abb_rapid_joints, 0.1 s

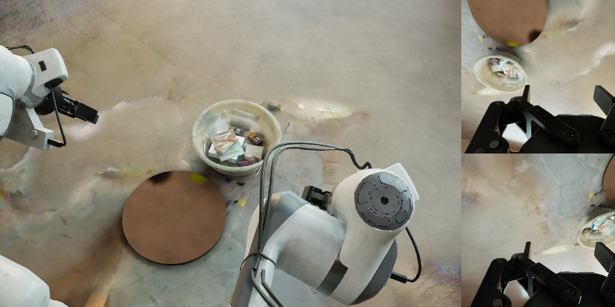R joints 1 -53 -9 -158 1 131 -9, 383 -287 379, 44 10 -89, -5 99 9, 88. L joints -1 -53 11 -158 -1 131 6, 385 304 376, 44 -9 -89, 1 100 -9, 88. Camera -73 -260 1145, 53 23 -82, 40 -92 0
T_ROB_R: MoveAbsJ [0.7,-53.1,-8.9,-157.9,1.0,131.0,-9.2], vmax, fine, tool0;
T_ROB_R: g_MoveTo 87.6;
T_ROB_L: MoveAbsJ [-1.2,-52.8,10.9,-157.8,-0.7,131.4,6.4], vmax, fine, tool0;
T_ROB_L: g_MoveTo 87.6;

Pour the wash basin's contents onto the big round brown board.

T_ROB_R: MoveAbsJ [6.9,-40.1,-13.2,-151.0,6.8,133.7,-11.0], vmax, fine, tool0;
T_ROB_R: g_MoveTo 81.6;
T_ROB_L: MoveAbsJ [-7.8,-39.0,16.3,-150.5,-6.8,136.1,9.0], vmax, fine, tool0;
T_ROB_L: g_MoveTo 81.6;
